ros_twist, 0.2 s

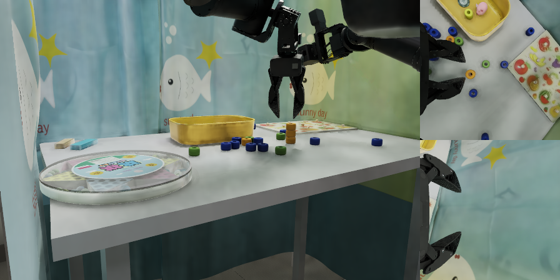R 591 -225 219, 94 15 -29, 16 -99 -1, 92. L 330 -31 85, 15 -18 -97, -77 -63 0, 36. Camera -363 626 194, 84 -50 -19, -51 -86 0

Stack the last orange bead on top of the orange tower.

right_twist: {linear: {x: 0.000, y: 0.000, z: 0.000}, angular: {x: 0.00, y: 0.00, z: 0.00}}
right_gripper: {position: 0.092}
left_twist: {linear: {x: 0.036, y: 0.132, z: -0.021}, angular: {x: -0.04, y: -0.03, z: 0.35}}
left_gripper: {position: 0.037}
